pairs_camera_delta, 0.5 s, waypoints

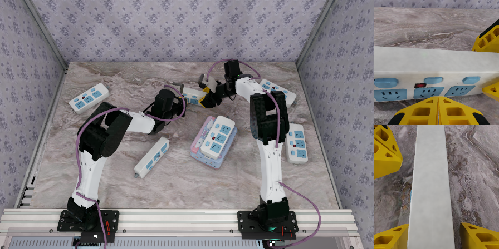R 68 -118 1112, -73 16 66, 28 -81 51, 45. L -17 -105 1090, 47 -43 77, 88 23 -41, 0. Camera 932, 0 -52 -85

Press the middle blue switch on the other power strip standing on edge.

R: position x=+0 y=+0 z=+0 grip=-25 | L: position x=+4 y=-10 z=+5 rotation rx=+0.2 ry=+0.1 rz=-0.1
